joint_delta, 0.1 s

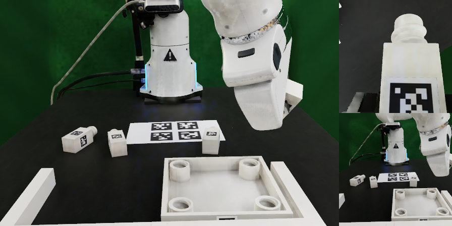R joints -3 22 13 -124 32 125 -33, 480 165 134, -34 47 -82, -80 32 51, 30. Camera 991 -19 283, -95 1 -31, 2 100 -3

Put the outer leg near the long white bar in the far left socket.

R462567508594480455354471
